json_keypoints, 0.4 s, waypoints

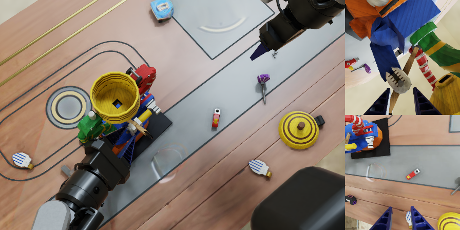R 397 -257 274, 25 43 -87, 6 -90 -43, 24. L 470 50 135, 38 -83 -40, 81 10 57, 30. Camera 142 183 1201, 26 -21 -94, -63 -78 0
{"right": {"points": [366.0, -308.9, 378.0, 395.2, -237.5, 283.6, 397.9, -276.9, 264.7]}, "left": {"points": [424.3, 150.3, 183.2, 490.7, 52.8, 149.7, 449.9, 47.9, 120.8]}}

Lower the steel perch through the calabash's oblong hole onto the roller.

{"right": {"points": [365.5, -309.1, 377.8, 394.9, -238.1, 283.3, 398.0, -276.3, 265.1]}, "left": {"points": [422.8, 152.7, 186.0, 488.3, 55.2, 151.3, 448.5, 50.5, 123.4]}}
